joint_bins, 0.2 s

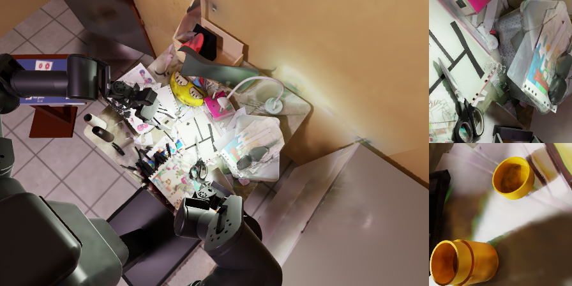R joints -114 -11 163 -129 34 34 43, 374 -154 22, 49 -9 -87, -20 95 -22, 107. L joints -40 73 -44 -128 56 45 -25, 407 162 171, 29 -64 -71, -91 -41 0, 42. Camera 323 -159 892, 19 19 -96, 70 -71 0

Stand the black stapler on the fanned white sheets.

124 127 127 122 128 129 130 255 128 128 128 128 128 128 128 100
